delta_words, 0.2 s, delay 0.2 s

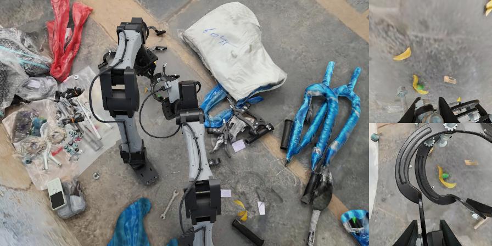R -68 947 345, -50 74 45, 83 27 49, 20. L -145 976 480, 15 98 -14, 73 -1 68, 16. Camera 1068, 0 96 27, 100 0 0

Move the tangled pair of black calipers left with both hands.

R left 21 down 22 away 45 tipnear 3 cw 3 tipright 1 close 20 L left 18 down 3 away 48 tipnear 1 cw 3 close 16
